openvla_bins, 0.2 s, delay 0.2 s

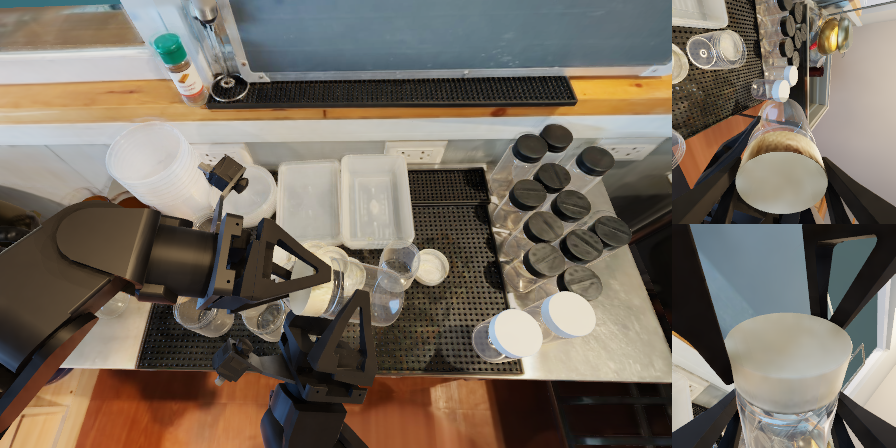R 10 69 343, 33 -94 -5, 39 19 -90, 57. L -30 54 325, 88 20 42, 47 -33 -82, 60. Camera 576, -4 -45 -89

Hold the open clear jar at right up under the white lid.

127 128 128 128 128 128 106 128 128 127 180 139 154 117
